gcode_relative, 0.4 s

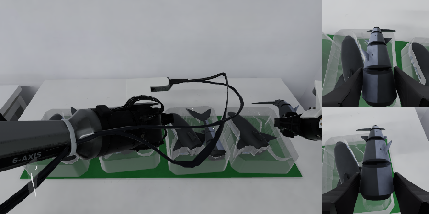R 325 -302 131, 66 -8 -75, -15 -99 -2, 46. L 348 74 124, 68 11 -73, 14 -99 -1, 43. Camera 7 26 507, 72 -1 -70, -1 -100 0

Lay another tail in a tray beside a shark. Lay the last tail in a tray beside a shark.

T1 G91 G1 X-19.0 Y3.1 Z-33.1 A-4.4 B10.4 C-1.5 S29.8
T2 G91 G1 X-16.1 Y-0.9 Z-34.6 A-1.6 B11.0 C0.2 S29.6
